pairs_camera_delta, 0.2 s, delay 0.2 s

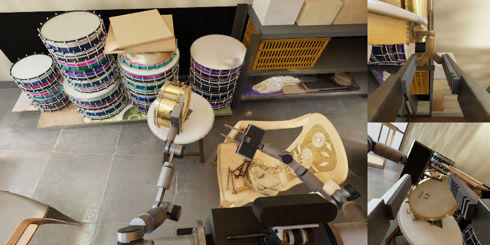R 203 38 1033, -87 -41 26, 44 -89 7, 43. L -4 -116 1203, 25 -78 57, 0 -59 -81, 31. Camera 1328, 1 -58 -81

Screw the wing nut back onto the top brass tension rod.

R: position x=+0 y=+0 z=+0 rotation rx=-0.1 ry=+0.0 rz=+0.0 grip=+1 | L: position x=+4 y=+1 z=-1 rotation rx=+0.2 ry=-0.1 rz=+0.0 grip=-31
